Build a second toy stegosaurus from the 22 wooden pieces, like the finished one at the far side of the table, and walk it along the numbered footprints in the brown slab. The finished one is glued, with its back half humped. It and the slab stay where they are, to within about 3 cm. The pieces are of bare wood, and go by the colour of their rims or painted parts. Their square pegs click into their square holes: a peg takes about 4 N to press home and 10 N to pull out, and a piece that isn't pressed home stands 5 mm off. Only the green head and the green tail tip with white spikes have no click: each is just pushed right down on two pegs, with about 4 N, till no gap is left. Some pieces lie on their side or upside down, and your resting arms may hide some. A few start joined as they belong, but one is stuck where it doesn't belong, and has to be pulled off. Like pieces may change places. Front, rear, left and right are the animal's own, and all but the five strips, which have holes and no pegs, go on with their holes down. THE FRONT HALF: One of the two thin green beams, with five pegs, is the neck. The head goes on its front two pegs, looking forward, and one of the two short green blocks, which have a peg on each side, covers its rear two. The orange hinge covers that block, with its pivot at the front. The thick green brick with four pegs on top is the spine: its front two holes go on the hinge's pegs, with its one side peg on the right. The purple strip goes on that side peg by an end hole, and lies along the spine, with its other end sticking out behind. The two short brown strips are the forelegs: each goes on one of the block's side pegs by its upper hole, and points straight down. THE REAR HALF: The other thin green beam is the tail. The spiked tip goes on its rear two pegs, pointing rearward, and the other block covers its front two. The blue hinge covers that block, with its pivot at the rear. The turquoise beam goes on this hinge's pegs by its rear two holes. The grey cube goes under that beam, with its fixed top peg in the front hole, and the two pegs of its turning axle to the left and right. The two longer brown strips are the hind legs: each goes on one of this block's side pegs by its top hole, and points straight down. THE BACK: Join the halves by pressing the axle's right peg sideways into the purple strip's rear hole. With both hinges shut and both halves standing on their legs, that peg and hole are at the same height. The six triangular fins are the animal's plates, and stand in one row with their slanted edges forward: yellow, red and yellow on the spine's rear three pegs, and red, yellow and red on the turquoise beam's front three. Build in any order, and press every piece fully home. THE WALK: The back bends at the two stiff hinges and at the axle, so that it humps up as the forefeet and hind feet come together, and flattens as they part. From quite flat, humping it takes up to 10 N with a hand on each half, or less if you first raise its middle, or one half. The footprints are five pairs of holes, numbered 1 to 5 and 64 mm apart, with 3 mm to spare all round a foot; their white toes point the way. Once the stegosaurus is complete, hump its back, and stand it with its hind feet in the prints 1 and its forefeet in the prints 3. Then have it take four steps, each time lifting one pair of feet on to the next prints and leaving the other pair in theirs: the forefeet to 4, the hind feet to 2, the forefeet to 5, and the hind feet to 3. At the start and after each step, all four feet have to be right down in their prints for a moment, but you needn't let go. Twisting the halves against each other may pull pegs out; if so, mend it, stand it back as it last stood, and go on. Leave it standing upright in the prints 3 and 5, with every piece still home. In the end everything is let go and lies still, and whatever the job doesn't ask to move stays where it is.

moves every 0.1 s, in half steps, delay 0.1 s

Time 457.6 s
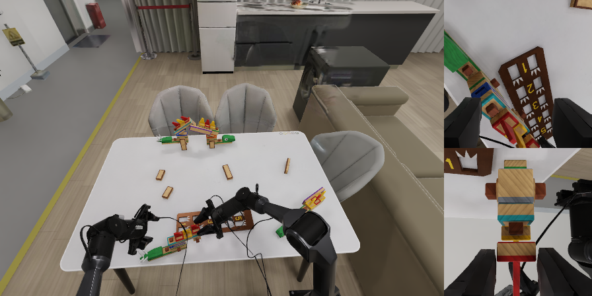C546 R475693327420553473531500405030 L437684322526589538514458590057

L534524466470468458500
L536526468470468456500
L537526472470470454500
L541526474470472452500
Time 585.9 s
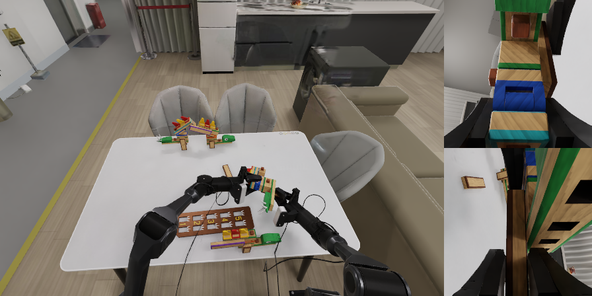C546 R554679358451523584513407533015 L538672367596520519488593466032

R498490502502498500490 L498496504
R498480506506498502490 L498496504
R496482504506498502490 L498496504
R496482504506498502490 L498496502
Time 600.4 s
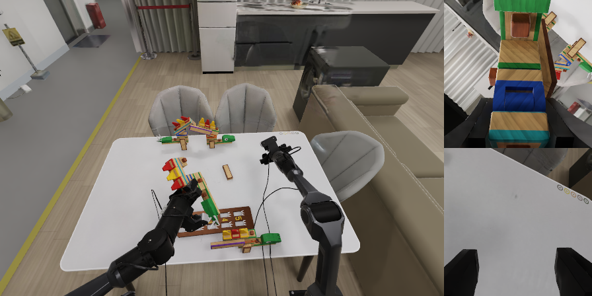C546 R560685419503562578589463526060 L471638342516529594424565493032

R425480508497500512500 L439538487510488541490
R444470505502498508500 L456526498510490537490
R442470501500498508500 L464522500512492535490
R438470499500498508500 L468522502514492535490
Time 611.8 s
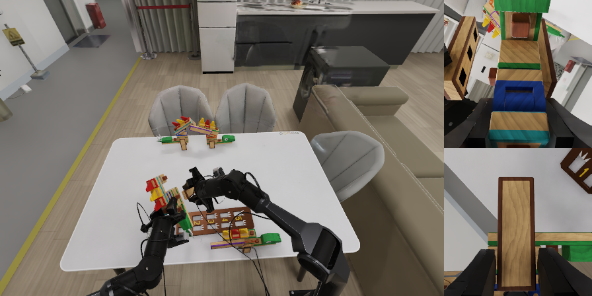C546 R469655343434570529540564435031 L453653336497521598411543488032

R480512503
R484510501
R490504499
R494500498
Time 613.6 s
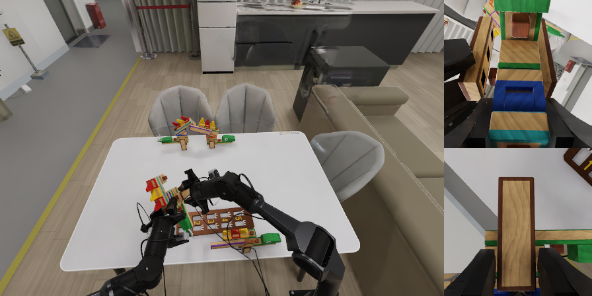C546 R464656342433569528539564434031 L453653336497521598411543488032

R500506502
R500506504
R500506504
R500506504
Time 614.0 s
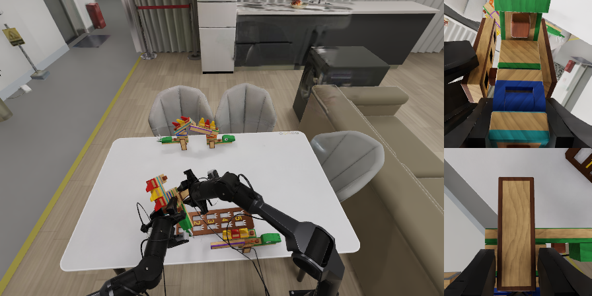C546 R464657342433569527539564434031 L453653336497521598411543488032

R500504504
R500502504
R498502502
R494506500
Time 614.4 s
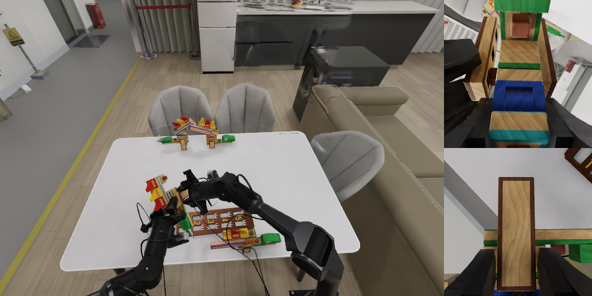C546 R463657342433569528539564434031 L453653336497521598411543488032

R490508497500498498490
R492508498
R494506498
R498504496
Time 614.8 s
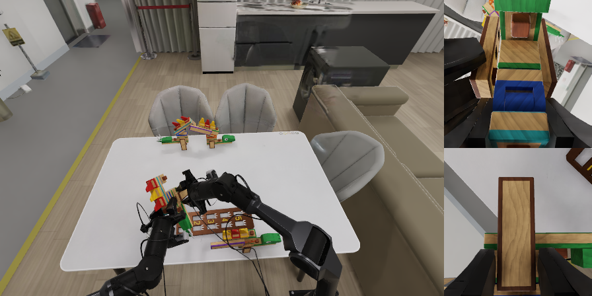C546 R462658342433569528539564434031 L453653336497521598411543488032

R500504496
R500504496
R500504496
R500502496
R500502498
R502502498
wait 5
R494506496 L510498501500504498490
R488512491498498500490 L518496501500508498490
R485514487 L528494499500512496490
R481516485496498500490 L536492500500516496490
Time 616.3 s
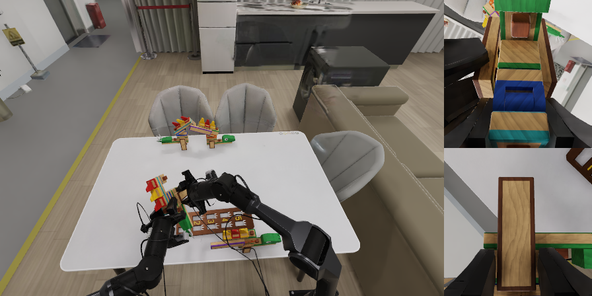C546 R462658342433569528539564434031 L453654336497521598411543488032

R477520483 L544490498500518494490
R473524479494496502490 L552488499500522494490
R471524477494496502490 L556484497502524492490
R469526474494494502490 L564482495502528492490
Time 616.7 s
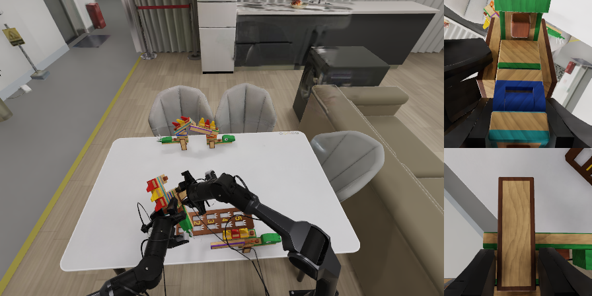C546 R462659342434570528540564434031 L453654336498522598410543488032

R469526474494494502490 L564482495502528492490
R469526474494494502490 L562482495502528492490
R469526474494494502490 L562482495502528492490
R469524474494494502490 L562482495502528492490
R469524474494494502490 L562482495502526492490
R469524474494494502490 L562482495502526492490
R469524474494494502490 L562482495502526492490
R469524474494494502490 L562482495502526492490
R469524474494494502490 L562482495502526492490
R469524474494494502490 L562482495502526492490
R469524474494494502490 L562482495502526492490
R469524474494494502490 L562482495502526492490
R469524474494494502490 L562482495502526492490
R500500500500500500490 L500500500500500500490
hold
R496504496 L506498500
R496504496 L508498500
R492508494498500502490 L516496499500508498490
R489512489496502504490 L526494499500512498490
R485516485494500504490 L534494498500516496490
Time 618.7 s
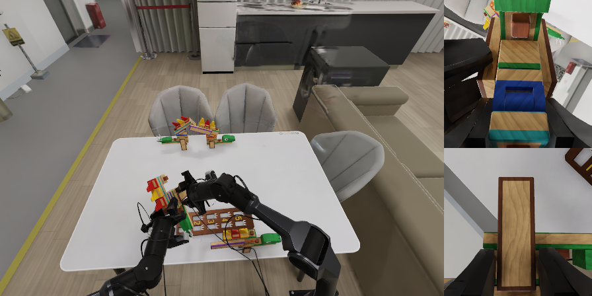C546 R462659342434570528539564434031 L453654336498522598410543488032

R483518483494500502490 L544492498502520494490
R481520481494498502490 L552486497502524492490
R477522479494496502490 L560484495502526492490
R473526477494496500490 L566482493502528492490
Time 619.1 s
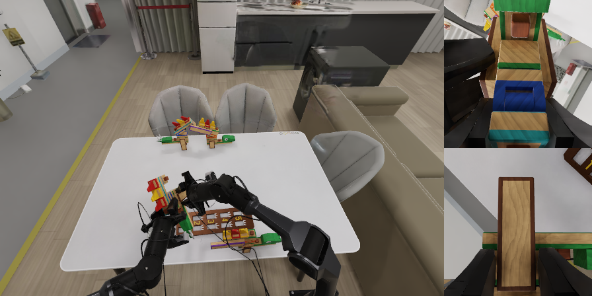C546 R462660342434570528538564433031 L453654336499522597410543489032

R473524477494496500490 L564482493502528492490
R475524477494496502490 L564484493502528492490
R475524477494496502490 L564484493502528492490
R475524477494496500490 L564482493502528492490
R475524477494496500490 L564484493502528492490
R475524477494496502490 L564484493502528492490
R475524477494496502490 L564484493502528492490
R475524477494496500490 L564484493502528492490
R475524477494496500490 L564484493502528492490
R475524477494496502490 L564482493502528492490
R475524477494496502490 L564484493502528492490
R475524477494496500490 L564484493502528492490
R475524477494496500490 L564484493502528492490
R500500500500500500490 L500500500500500500490
hold
R496502498 L506498500
R496504498 L508498500
R496502498500500500522 L508498500
R496504498500500500522 L508498500
R502498494500500500517 L508498500
R510490497 L506498500
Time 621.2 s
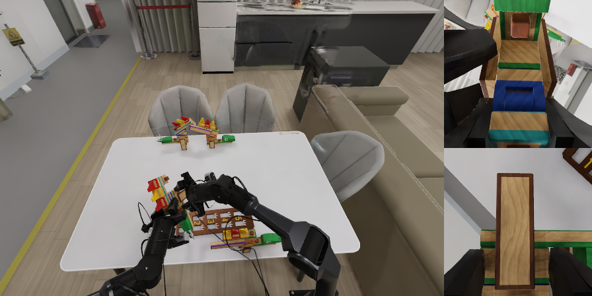C546 R461660341434570527539563433051 L453655336499523597410543489032

R518482495 L506498500
R528474491 L506498500
R533466488 L504498500
R535460488
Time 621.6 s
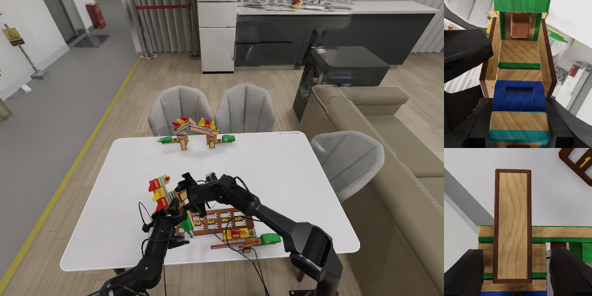C546 R464658339434571527540563433051 L455655336501522597410543491032

R526470493
R518482499
R512492505
R510496506
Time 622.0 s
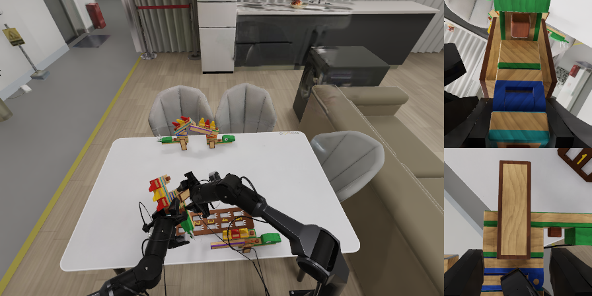C546 R466655338434570527540563434051 L455654336501522597410543491032

R510494506
R508494506
R506494506
R502496504
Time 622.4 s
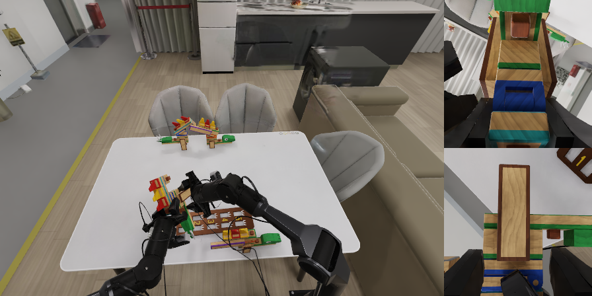C546 R467654338434570527539563433051 L455654336501522597410543491032

hold
hold
hold
hold
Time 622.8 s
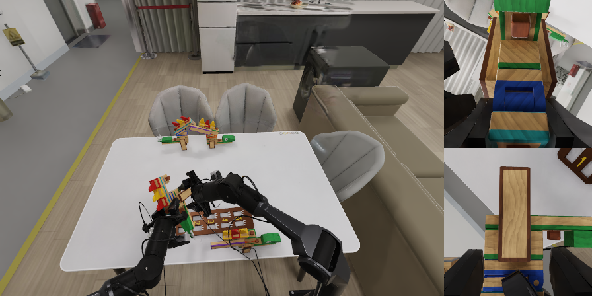C546 R467654339434570527539563433051 L454654336501522598410543491032

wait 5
L472510503494496502490
L444520507488494501490
L448520507488494503490
L444520501488496501490
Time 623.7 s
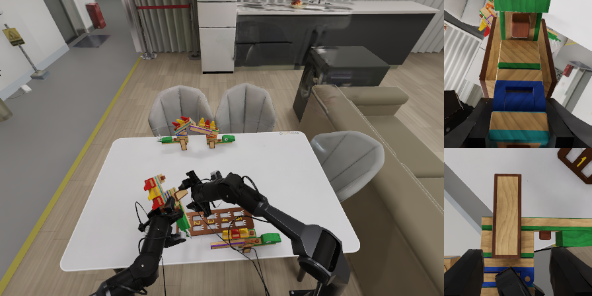C546 R467654339434570527539563433051 L447655337495525597411543484032

L438522499488494497490
L436520497488494495490
L436510495492492492490
L436500491497490488490
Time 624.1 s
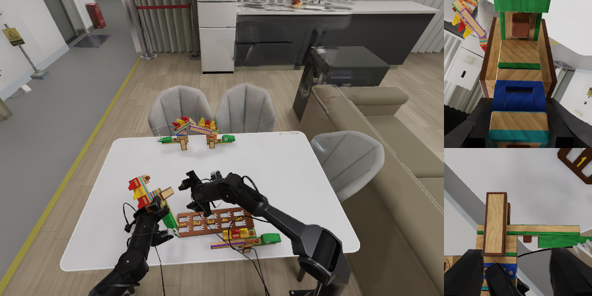C546 R467654339434570527539563433051 L434656337486530594413542474032

L436492491501488486490
L440482491503484482490
L444472491507484478490
L464468496511488479490
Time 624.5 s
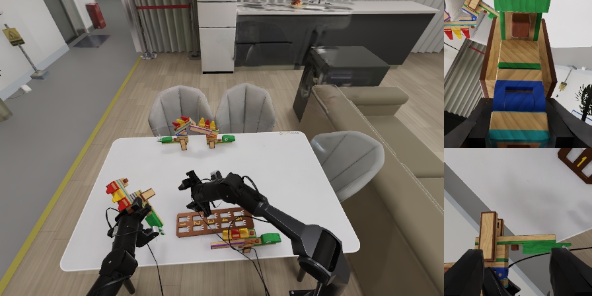C546 R467654339434570528539563433051 L418656334471533590422545458032

L466460496515488477490
L464456496517484473490
L482460501517492477490
L484460503519492475490
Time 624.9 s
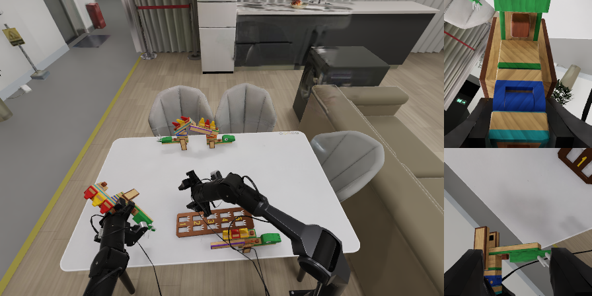C546 R467654339434570528539563433051 L406653331458535584435553446032

L478462501519488471490
L472462499522482467490
L474464501522480465490
L482470505522482461490
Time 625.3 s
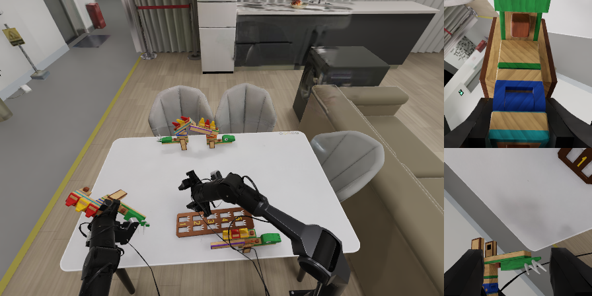C546 R467654339434570528539563433051 L398651327449539577452561437032

L486472509524482457490
L493476514526484457490
L497478516528486459490
L505480520530486457490
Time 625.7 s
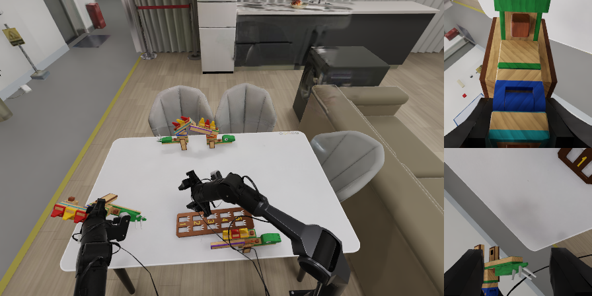C546 R467654339434570528539563433051 L393652323445549568477569431032

L509480524530486457490
L513482529532486456490
L514482531534486456490
L516484533534486456490
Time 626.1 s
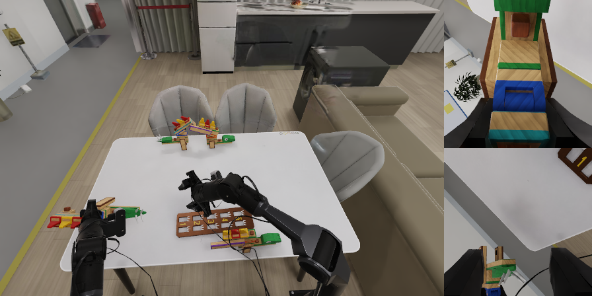C546 R467654339434570528539563433051 L392655321448560561504573432032

L518484535536486456490
L522484537536484458490
L524486539536482458490
L524486539536482456490
